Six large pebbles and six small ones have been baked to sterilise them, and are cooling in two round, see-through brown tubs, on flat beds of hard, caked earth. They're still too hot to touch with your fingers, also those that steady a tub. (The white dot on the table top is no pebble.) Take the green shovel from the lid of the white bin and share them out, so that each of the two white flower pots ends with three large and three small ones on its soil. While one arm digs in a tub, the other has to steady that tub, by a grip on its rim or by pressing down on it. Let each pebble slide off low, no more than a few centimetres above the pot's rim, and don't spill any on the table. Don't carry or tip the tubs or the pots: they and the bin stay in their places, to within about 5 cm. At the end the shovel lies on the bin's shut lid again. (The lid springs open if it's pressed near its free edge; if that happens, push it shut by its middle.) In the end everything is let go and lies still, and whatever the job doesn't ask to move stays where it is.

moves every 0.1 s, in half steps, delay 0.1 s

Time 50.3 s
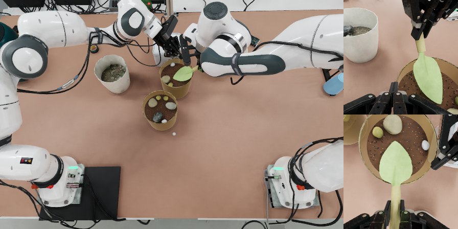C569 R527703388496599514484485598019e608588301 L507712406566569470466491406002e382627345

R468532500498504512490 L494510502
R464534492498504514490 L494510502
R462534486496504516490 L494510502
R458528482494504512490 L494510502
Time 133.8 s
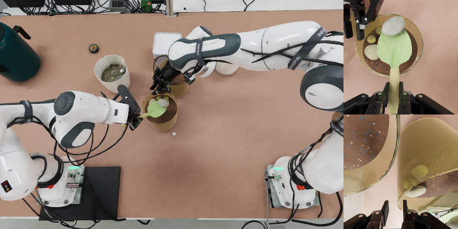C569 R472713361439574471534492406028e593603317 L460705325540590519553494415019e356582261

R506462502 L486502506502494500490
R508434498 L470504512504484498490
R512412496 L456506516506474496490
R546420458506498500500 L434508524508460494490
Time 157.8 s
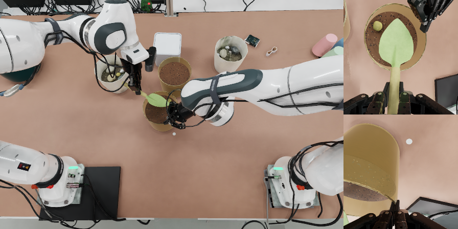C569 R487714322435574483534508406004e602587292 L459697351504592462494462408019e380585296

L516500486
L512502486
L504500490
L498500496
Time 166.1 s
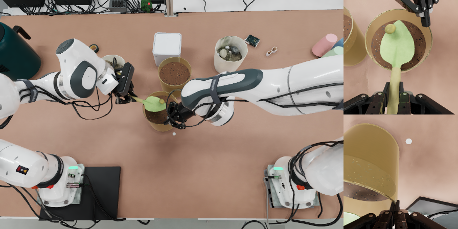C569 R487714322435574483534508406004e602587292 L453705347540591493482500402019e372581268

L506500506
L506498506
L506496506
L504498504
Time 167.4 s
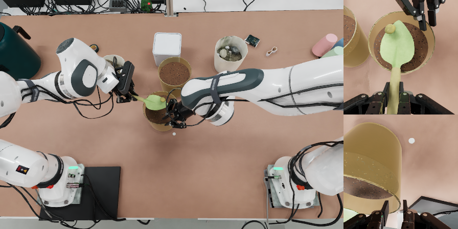C569 R487712324435574484533510406028e603587292 L454705349543590493484500401019e372581269

R504512490 L426502514500480492490
R504492488 L402498518502472496490
R506470486 L386492522504466496490
R512440482 L374486522504462498490
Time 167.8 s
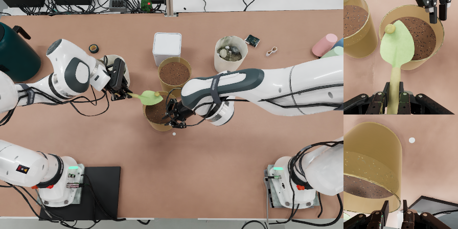C569 R487712324434574484533510406028e603587291 L446707354547588497495499400019e371581269

R520412478 L368482522504460498490
R560404464 L370482520504458498490
R598406452 L374484520502454498490
R636418442 L382486520502452498490
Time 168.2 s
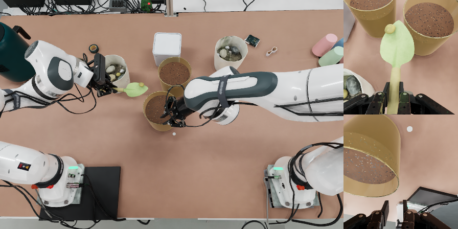C569 R486701321433572483534509406028e609584282 L428707361546588507513501401019e369581263

R660426438502500494500 L386486522500452498490
R650442446502500492500 L394490522500452498490
R632452452502502492500 L398492524500454498490
R590472468502500494500 L406496524500456498490
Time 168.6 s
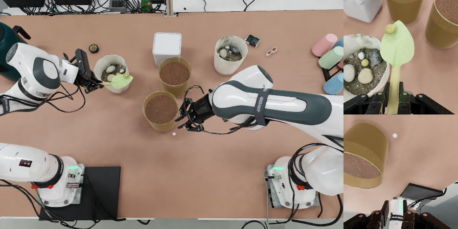C569 R503690313433572483534509406028e624582261 L411707367543589517535501406019e368581259

R556486478 L412498522500456498490
R532500488498498494500 L418500522500458498490
R518506492496498494500 L424504524498460498490
R512506496496498494500 L440498516486466510490
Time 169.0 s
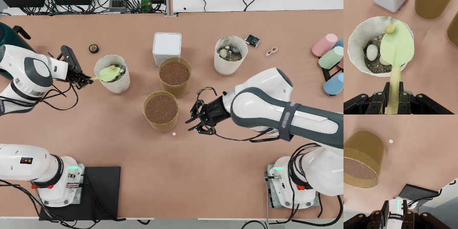C569 R511687310433572485533511406028e633585249 L398707373538589526552503415019e369581260

R510506496496498494500 L454492510474474522490
R506504496 L478482506464482534490
R504504496 L498470508458488540490
R500504496 L510464512456492544490
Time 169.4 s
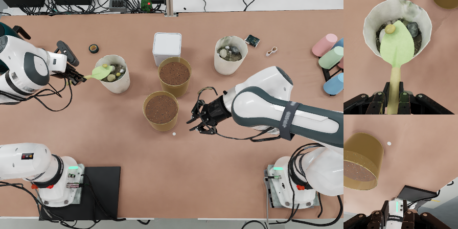C569 R512687310434573483534509406028e634585249 L391706375524595519562501421019e373582261

L516462516454492546490
L522460524454492546490
L526460530456494548490
L526466532462494540490
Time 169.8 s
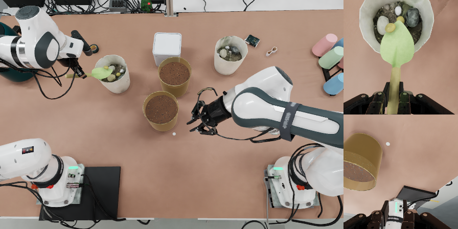C569 R513687309435574483534509406028e634585249 L393700376499600498563499422019e378582269

L524474532470494532490
L512466520482490518490
L500454506490488508490
L502434500502482500490
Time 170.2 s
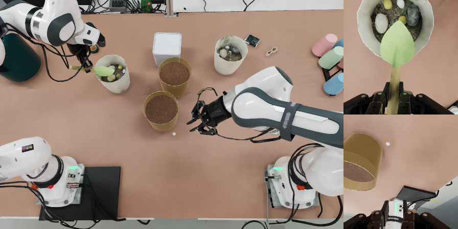C569 R513687309435574483534508406028e634585249 L398695380486598484564497423019e376581283

L510416498512476496490
L556430514522464488490
L590450530528456484490
L622478548534450482490
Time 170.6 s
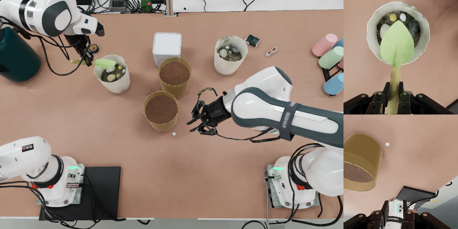C569 R513688309435574483534508406028e634585250 L403687384493599488572497430019e376581282

L644502560536450480490
R498498502 L658524566538450480490
R498498502 L666544568536450480490
R498498502 L666560574536450482490
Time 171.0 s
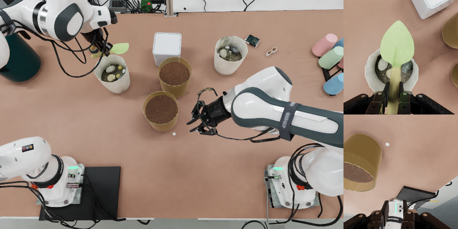C569 R513688309435574483534508406028e634585250 L425686395504600509586501449019e377582284

L662566576534454482490
L622552556522468484490
L626548564520470484490
L584532552512478490490
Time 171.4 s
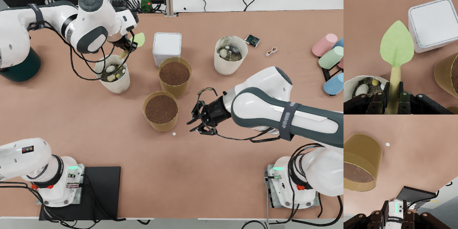C569 R513688310435574483534508406028e634585250 L446694404507596528595502468019e375585298

L604536568520472490490
L626544582526468492490
L650554594534462494490
L668564600534460494490
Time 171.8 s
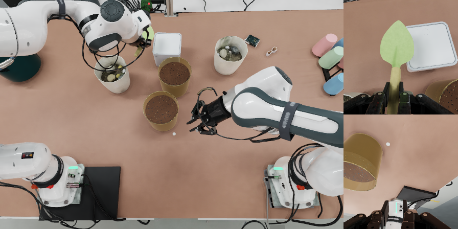C569 R512687310435574483534508406028e634585250 L460699414507591540598500482019e377592314

L668570606534460498490
L636558598528466500490
L606542590524474500490
L562518566518482500490
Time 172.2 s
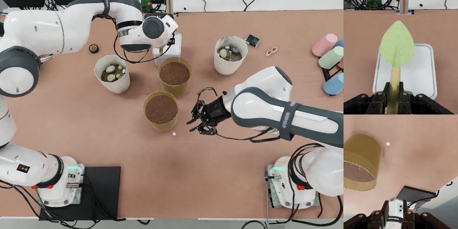C569 R512687310435574483534508406028e634585250 L483709425500585553600500499019e392607327

L526496548514488500490
L506482532512492502490
L498476518510494502490
L498478510510496504490
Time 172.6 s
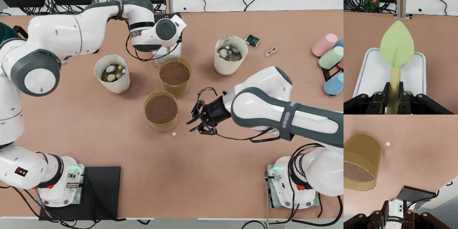C569 R512687310435574483534508406028e634585250 L489713432499583555600499504019e399615331

L500482504508496504490
L500486500506496504490
L500490498
L498492498
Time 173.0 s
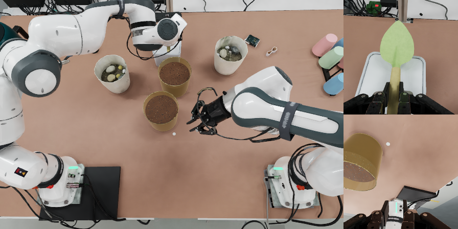C569 R512687310435574483534508406028e634585250 L489711433497582557600500506019e399615331

L496494500
L494496500
L494496500
L496498498
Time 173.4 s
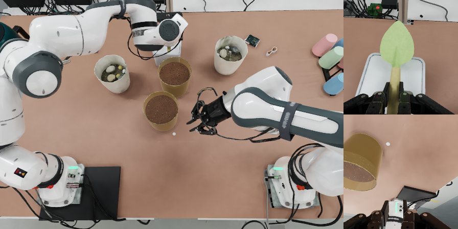C569 R512687310435574483534508406028e634585250 L489710433496581558600500506019e400615330

L496500496
L498502494
L498504494
L498504494
L498504494
L496516494
L494528494
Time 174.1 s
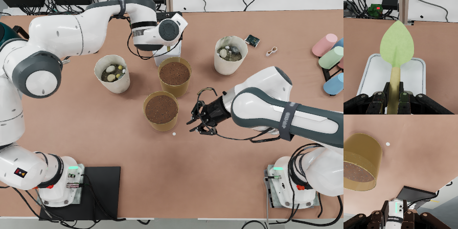C569 R512687309435574483534508406028e634585250 L489710433496581558600501506019e400615330

L494540494
L494548498
L500544500
L508540502
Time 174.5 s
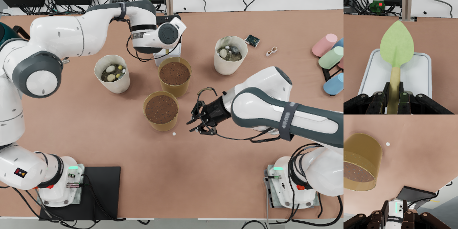C569 R512687309435574483534508406028e634585250 L486715431494582558600502507019e400615330

L514534504
L518528506
L518522508
L518518508
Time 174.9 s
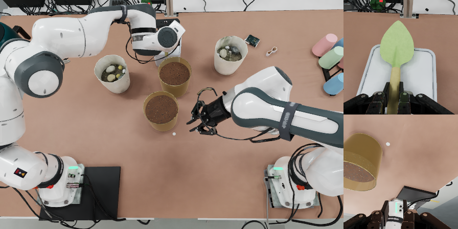C569 R512687310435574483534508406028e634585250 L486718431494582558600502507019e400616331

L518514508502502496531
L518512508502500496531
L518512508502502496531
L516512508502502496520
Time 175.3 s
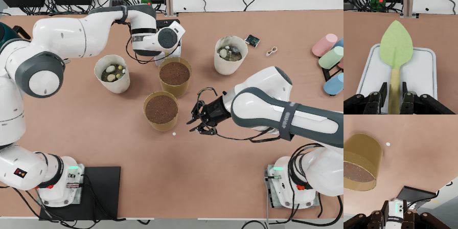C569 R512687310435574483534509406028e634585250 L486718431494581558600502507036e400616331

L516512508500502496507
L512512508
L510506508
L506502508
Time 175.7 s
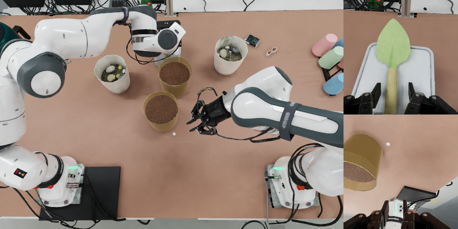C569 R512687310435574483534509406028e634585250 L487720431496581558600501506050e401617331

L504498506
L502496502
hold
hold
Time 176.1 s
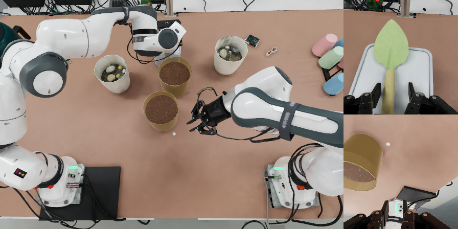C569 R512687310435574483534509406028e634585250 L488720432496581558600500507050e401618332

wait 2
L498480498
L498462496496500500500
L496434492492500500500
L494412486486500502500
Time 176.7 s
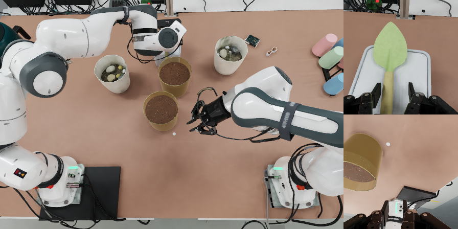C569 R512687310435574483534509406028e634585250 L489718433497581558600499507050e401617332

L490382482476500502500
L486362480466500502500
L486372482466502500500
L486392484470502500500
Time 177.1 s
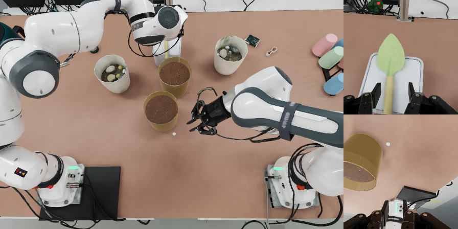C569 R512687310435574483534509406028e634585250 L489702432496586550600500508050e399614330

L490440484478502500500
L494480482484504500500
L498502480488504500500
L498510478488504500500
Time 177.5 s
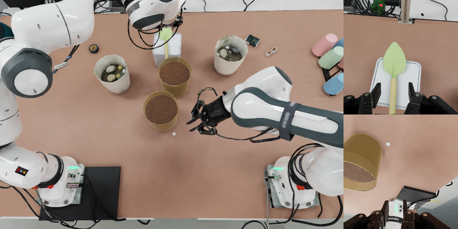C569 R512687310435574483534509406028e634585250 L488691433497589545600500508050e398612329

L498510480488504500500
L498508480490504500500
L498504486492502500500
L496502492
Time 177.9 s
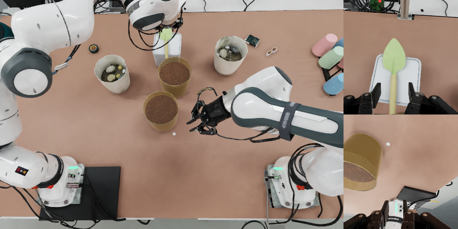C569 R512687310435574483534509406028e634585250 L488692431497591542600500507050e397612329

L496502496
hold
hold
hold
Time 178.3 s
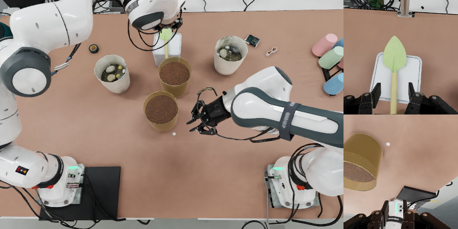C569 R512687310435574483534509406028e634585250 L488692430497592540600500507050e397612329

hold
hold
hold
hold
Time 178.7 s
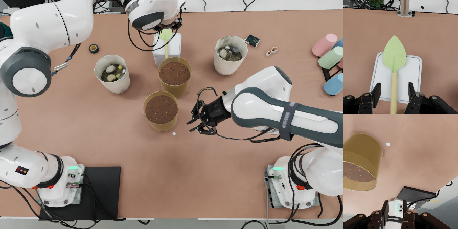C569 R512687310435574483534509406028e634585250 L488692430497592540600500507050e397612329

hold
hold
hold
hold
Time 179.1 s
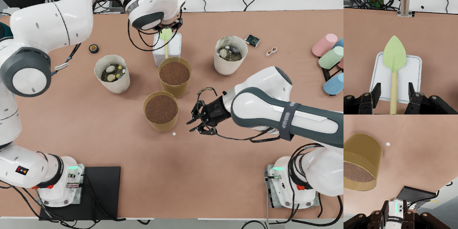C569 R512687310435574483534509406028e634585250 L488692430497592540600500507050e397612329

hold
hold
hold
hold
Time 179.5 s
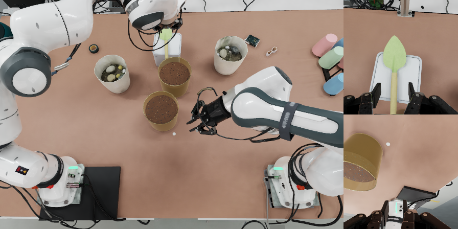C569 R512687310435574483534509406028e634585250 L488692430497592540600500507050e397612329

done
